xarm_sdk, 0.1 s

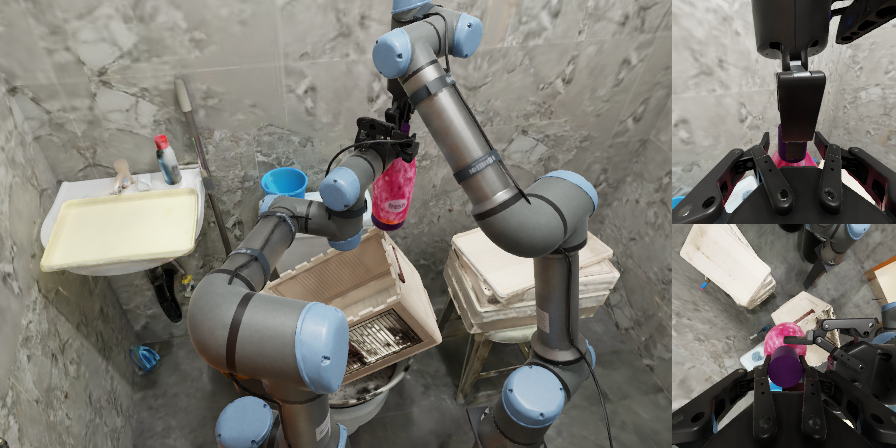R 515 -93 1158, -2 -2 -100, -82 58 1, 44. L 515 -92 1160, 81 -58 -10, -58 -81 0, 70. Camera -443 165 1761, 73 -8 -67, -11 -99 0
right.set_servo_cartesian([515.4, -92.9, 1158.2, 179.7, -1.5, -125.3])
right.set_gripper_position(423)
left.set_servo_cartesian([514.5, -91.5, 1160.4, -178.9, -84.3, -36.7])
left.set_gripper_position(680)

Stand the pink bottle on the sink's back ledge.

right.set_servo_cartesian([515.5, -92.8, 1158.1, 179.7, -1.5, -125.3])
right.set_gripper_position(50)
left.set_servo_cartesian([518.2, -94.1, 1158.6, -178.4, -83.7, -37.2])
left.set_gripper_position(290)
